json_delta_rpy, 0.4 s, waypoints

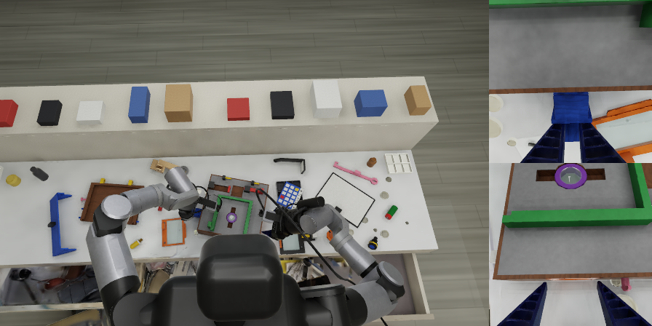R 330 -128 45, 15 63 -76, 97 -23 0, 55. L 400 165 32, -1 -1 -100, -97 23 1, 16. Camera -1 -26 1341, 42 -2 -91, -4 -100 1

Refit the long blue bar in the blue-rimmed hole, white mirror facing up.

{"right": {"rotation": {"roll": 0.0, "pitch": -0.1, "yaw": 0.0}, "grip": 0.54}, "left": {"position": {"x": -2.4, "y": -8.7, "z": -0.4}, "rotation": {"roll": 0.1, "pitch": 0.0, "yaw": 0.0}, "grip": 0.13}}
